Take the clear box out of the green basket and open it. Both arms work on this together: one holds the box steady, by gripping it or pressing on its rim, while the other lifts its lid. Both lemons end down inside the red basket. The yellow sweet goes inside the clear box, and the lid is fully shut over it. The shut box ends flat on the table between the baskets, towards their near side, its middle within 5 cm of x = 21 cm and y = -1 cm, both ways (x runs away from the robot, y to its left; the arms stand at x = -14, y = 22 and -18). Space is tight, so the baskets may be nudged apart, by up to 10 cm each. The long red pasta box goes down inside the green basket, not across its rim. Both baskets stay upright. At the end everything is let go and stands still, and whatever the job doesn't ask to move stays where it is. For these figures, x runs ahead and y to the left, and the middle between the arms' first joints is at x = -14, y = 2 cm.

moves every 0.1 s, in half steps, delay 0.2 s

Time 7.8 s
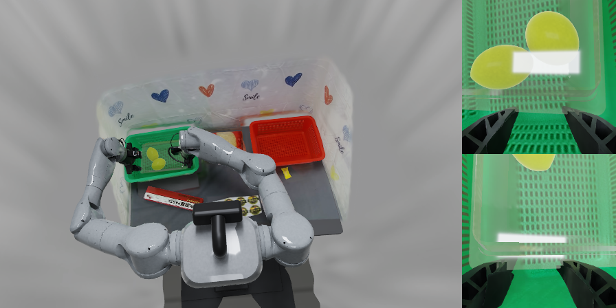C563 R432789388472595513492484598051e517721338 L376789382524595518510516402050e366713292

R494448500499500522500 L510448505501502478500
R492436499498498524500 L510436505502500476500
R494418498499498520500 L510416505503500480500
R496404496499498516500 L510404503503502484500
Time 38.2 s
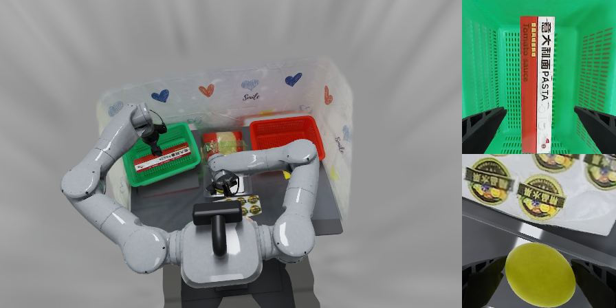C563 R477795349500600501408500461071e551702342 L403762388504600502538501408078e376687313

R500502498500498500460
hold
hold
hold
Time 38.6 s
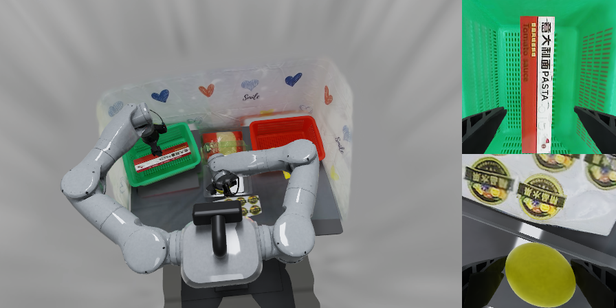C563 R477795349500600501408500461071e551702342 L403762388504600502538501408078e376687313

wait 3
R502488498
R502474498
R516440503
R528414508
R563406514504498502490
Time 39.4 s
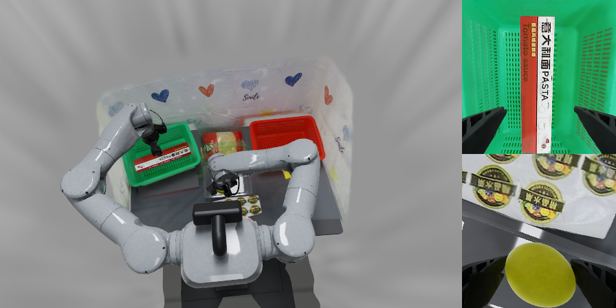C563 R480787347500600499408500460071e557697340 L403762388504600502538501408078e376687313

R593410516506492502490
R623428522510486505490
R637442525514482507490
R644454539514482507490
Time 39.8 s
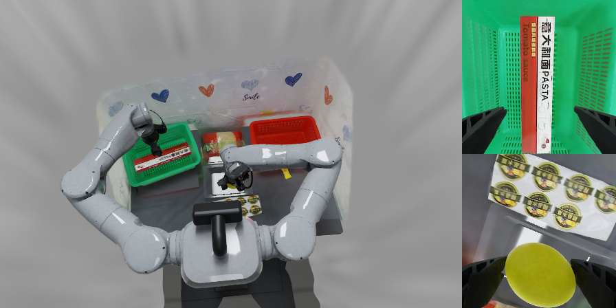C563 R497773350499600502412500453071e572690331 L403762388504600502538501408078e376687313

R639460553511480509490
R631470579512482507490
R630474601512486505490
R644476630514484501490e490400467
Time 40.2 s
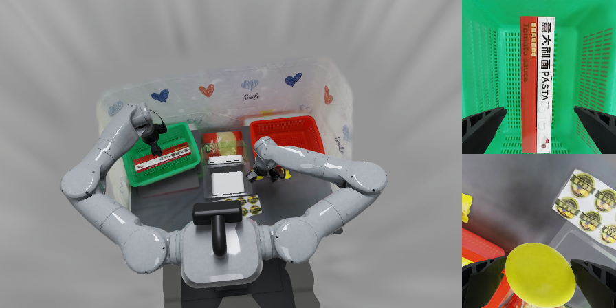C563 R521767358491599508420498439071e591684312 L403762388504600502538501408078e376687313

R667478651512482501490e487434485
R678484660510482501490e475450510
R686490664508480499490e461462538
R671518649506482496490e452486561
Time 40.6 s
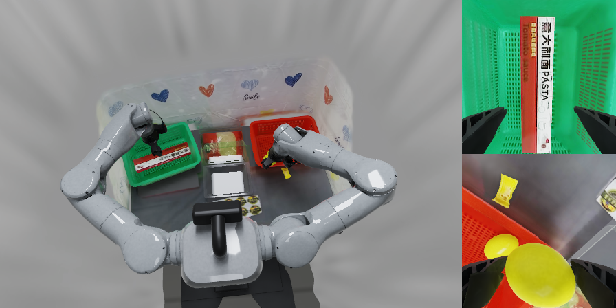C563 R537766378485598515426499433071e589673310 L403762388504600502538501408078e376687313

R644544630504486494490e447514577
R581586575500496494490
R524612538
R505604516
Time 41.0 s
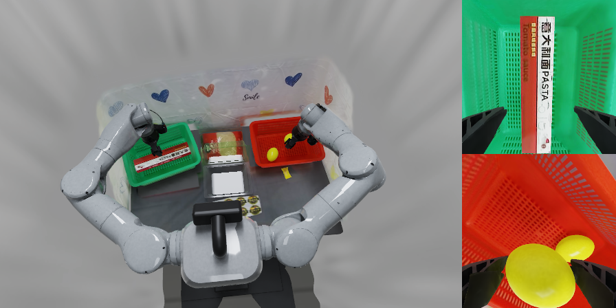C563 R562773402485597517433503426071e582674320 L403762388504600502538501408078e376687313

R502586506
R500552504
R498528502
R498510506502500500514
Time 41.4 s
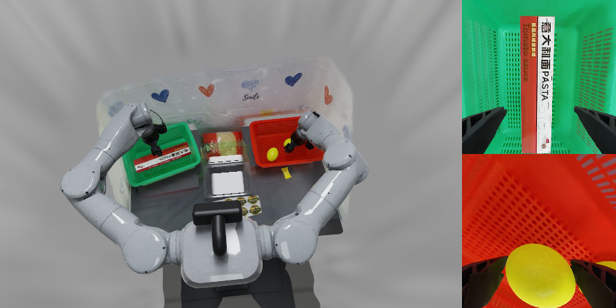C563 R563792404485598516433502426071e577683328 L403762388504600502538501408078e376687313

R498502506502500500509
R498498506502500500507
R498496506
R496496506
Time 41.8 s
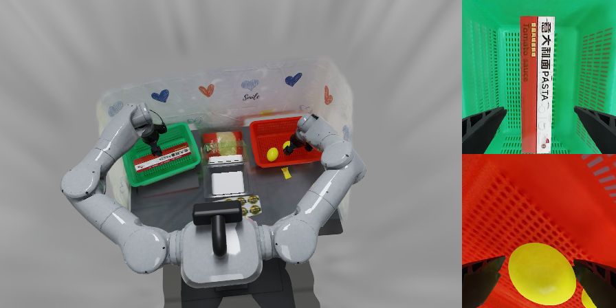C563 R563793404486598516433502426078e577684328 L403762388504600502538501408078e376687313

R496496504
R498496504
R498496504
R498496506
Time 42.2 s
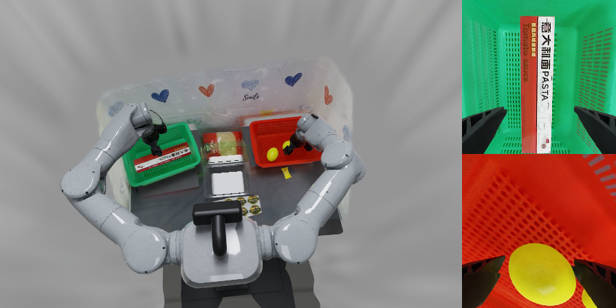C563 R562793404486598516433502426078e577684328 L403762388504600502538501408078e376687313

R498496506
R498496506
R498496504
R498496504
R500498504
R500498504
R498498502
R498498502
R498496502
R498496504
R498496504
R498496504
R498496504
R498496504
R500498502
hold
R502484498
R504468496
R505432488
R503406482502502500500
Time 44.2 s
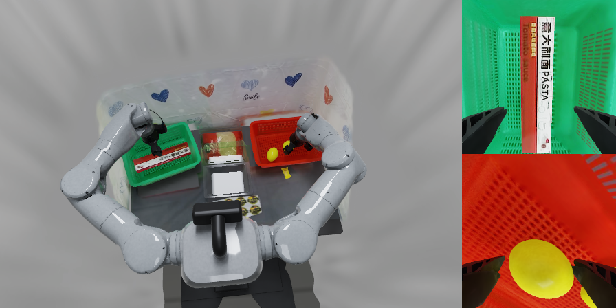C563 R562790404485598516433502426078e578681326 L403762388504600502538501408078e376687313

R495404458506512504500
R489418429508520507500
R483450389511528511500
R482470369515536513500
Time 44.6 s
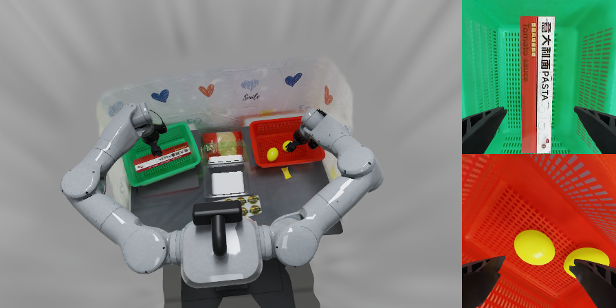C563 R563772392487597521425504434078e590680307 L403762388504600502538501408078e376687313

R475498366517538519500
R470494434513520515500
R508506410512532507500e512564371
R522548405510544505500e506534380
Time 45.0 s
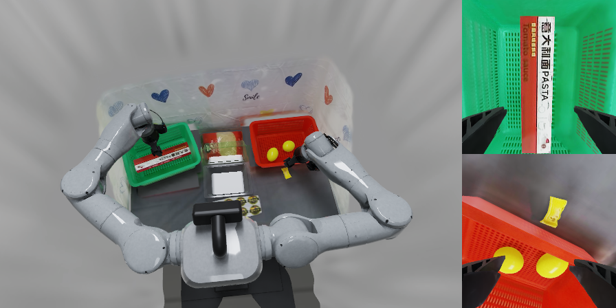C563 R557769375483593533414502449078e602693281 L403762388504600502538501408078e376687313

R517582419508544507500e500508414
R503580452502526506500
R499560478500514504500
R499530490500506502500
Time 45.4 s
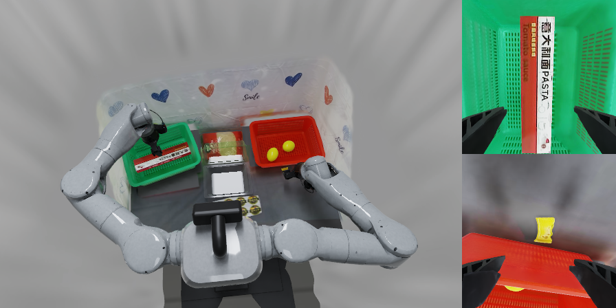C563 R560781364488590543404501472078e603698270 L403762388504600502538501408078e376687313

R501512492
hold
hold
R500512502
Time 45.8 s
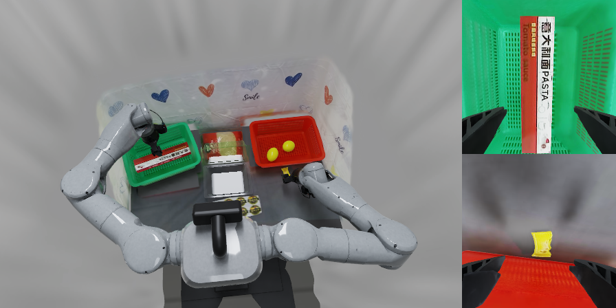C563 R560784363488590543403500474078e603697271 L403762388504600502538501408078e376687313

R498522506
R493542512
R491554517498502500500
R493556514
R495550514
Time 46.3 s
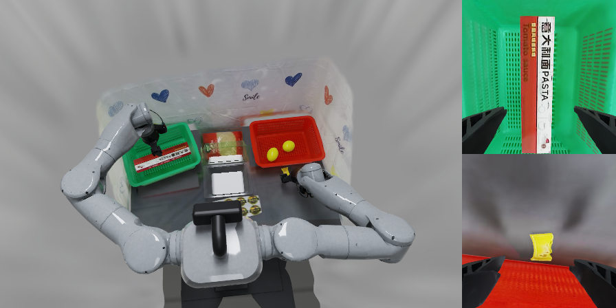C563 R558792367488589543403499475078e603697278 L403762388504600502538501408078e376687313

R495536508
R498522504
R500512502500500498460
R500506500500500500460
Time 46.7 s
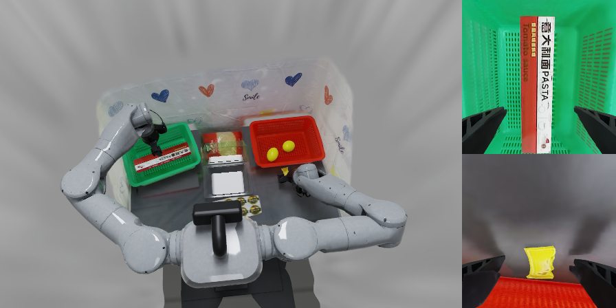C563 R558798369489590543403500475078e602697285 L403762388504600502538501408078e376687313

R498504498498500500460
R500502498500500500460
R500502498500500500460
R500502498500500500460
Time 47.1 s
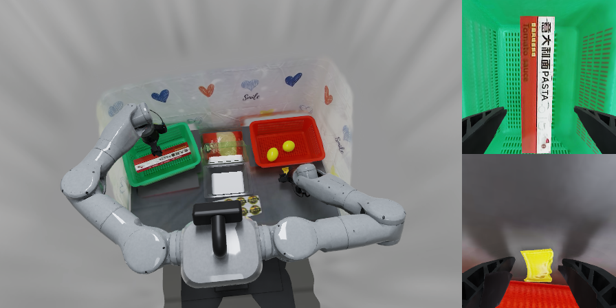C563 R557799369489590543403500475054e602697286 L403762388504600502538501408078e376687313

hold
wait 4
R501490492 L510498501502504496460
R501478488 L520496503503510492460
R481454479496500502490 L542492507505518484460
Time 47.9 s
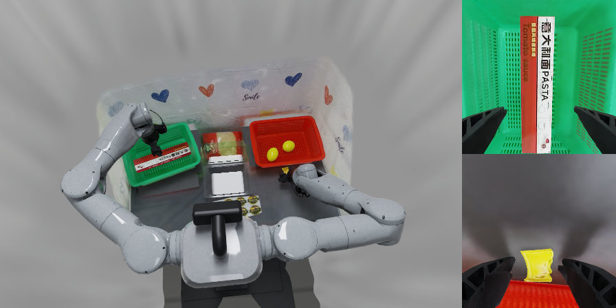C563 R558798367489590542403500475054e602697284 L405762388506600503536501407054e375687313

R460436471494500504490 L555490512507522478460
R420434463490498507490 L563488512510526477469
R395440457486496507490 L563488512510526477487
R370450471483494509490 L565486512510526475500
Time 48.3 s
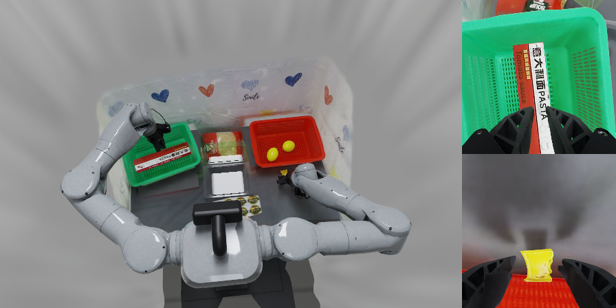C563 R547788359487593534403495476054e602696285 L416760390521597506519502402000e376689313

R361458487481494509490 L567486512510526475500
R356472503486494505490 L567488514510528475500e511504515
R353484512490496503490e437502644 L567488514508528476500e515506519
R362502503500502498490e423524633 L561490512507526478500
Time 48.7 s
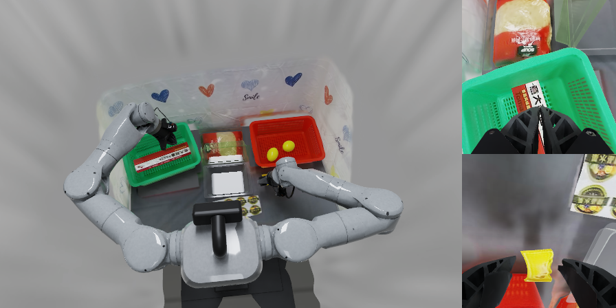C563 R523782355482596522404487477054e597695300 L429757393539592506501506400000e377691315

R367518487508506495490 L565488512508526474500
R391540475510506493490 L565488512510526475500
R411554482512506493490 L565488512510526475500
R447562489507504492490 L565492510508526476500
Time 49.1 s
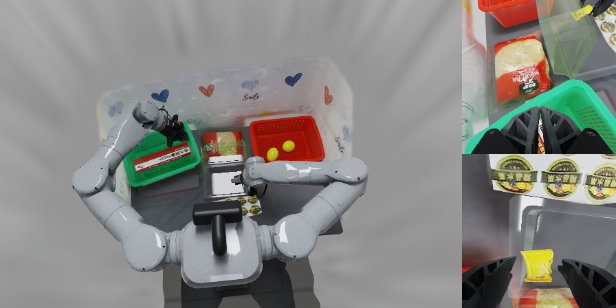C563 R496786355488595530402492483054e579700326 L445754395557582501480516403000e382694320

R468562492502502496490 L566496508507524478500
R488542499e477534509 L566506502507522480500
R496524496 L566514496505520480500
R498510500500500500514 L567518494505518482500
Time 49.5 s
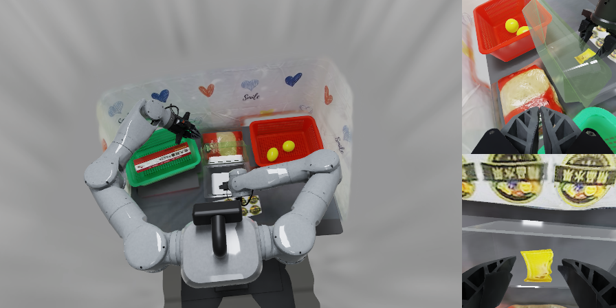C563 R490796354491594532401496485054e569706333 L459754396569572494466525410000e388699325

R498506502502500500514 L563518494505516484500
R498512502500500500511 L546512495503512488500
R498516502 L530508498501508492500
R500510502 L514502501
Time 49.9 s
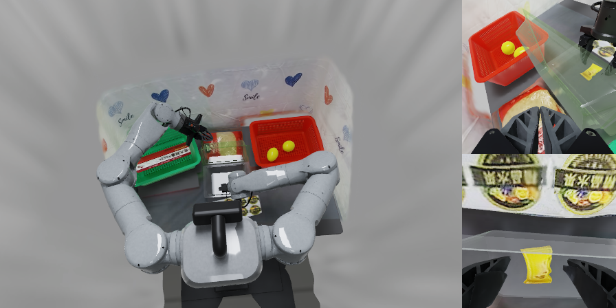C563 R490798354491594532401496485066e569708333 L469757395574566489459531414000e393702328

R502508498 L504502500
R502508496
R502508496
R502508496
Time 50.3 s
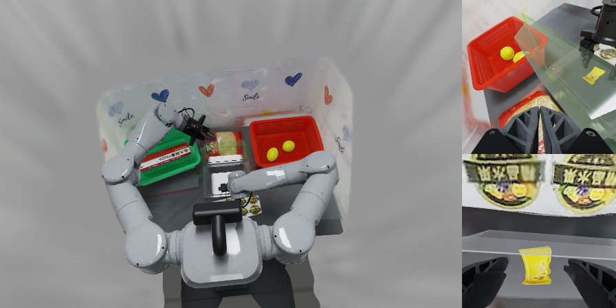C563 R489798355491594533401496484066e568708334 L471757395575565488458532415000e394703329

R502508496
R502508496
R502508496
R502506496 L500498494
R502504496 L501496488
R502504496 L502494470500498500500
R502504496 L503492456502496500500
R502504496 L506492438502496502500
R502504496 L507492424500494504500
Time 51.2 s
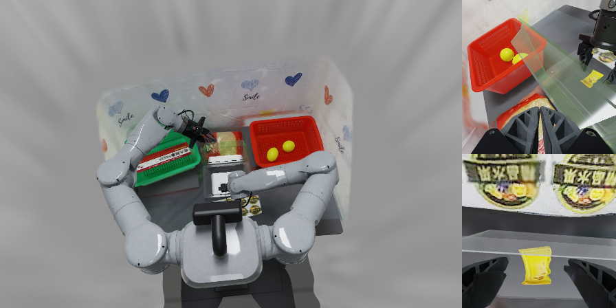C563 R489798355491594533401496484066e568708333 L471756390576564490461533414000e388703324

R502504496 L507500416500494504500
R502504496 L507506416500494504500
R505484488 L509512428500496504500
R507464480 L508514442500496502500
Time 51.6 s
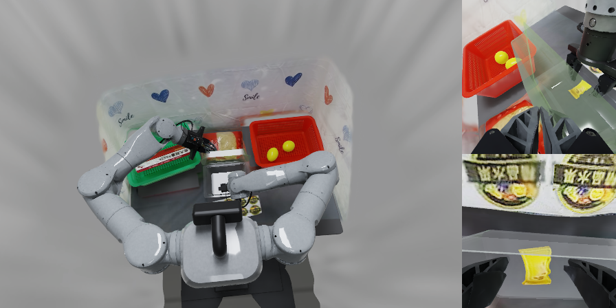C563 R489798355491594533401496484066e570707333 L472756375575566495466532412000e378702315

R530432466495496510500 L504514462e484514475
R555412453493494518500 L502512474498498502500e491514483
R601424464488494525500 L501506482
R630442480484490531500 L501506484
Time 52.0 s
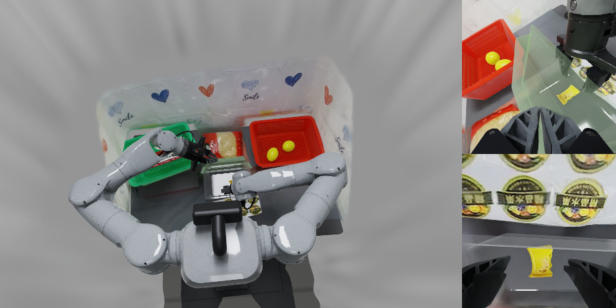C563 R496787346485595527402490482066e581702321 L473758367574567497468531411000e373702309

R655460514486498525500 L501510478500496502500
R656470542491502519500 L504516472
R623480546495504512500 L505530456500496504500
R588484538500506506500 L503540448500492504500
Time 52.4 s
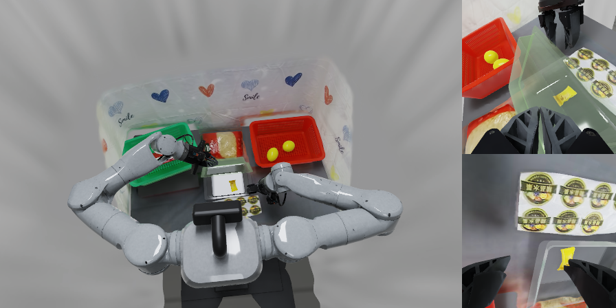C563 R523779345464592513408468476066e601696289 L473759363574568499469532410000e371703306

R541490519 L504548444498492504500
R515494511 L504556446498492504500
R500496504 L505556456498494504500
R500496504 L502552464498494502500
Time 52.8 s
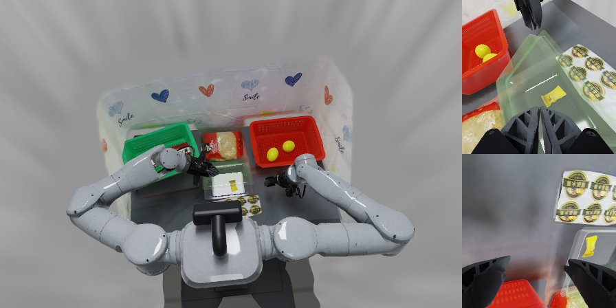C563 R534778349462592514409466478066e603696278 L474768355572570505475532409000e369705301

R500496504 L501540478
R500496504 L501534482496498502500
R500496504 L501522490
R500496504 L500516494e500514496
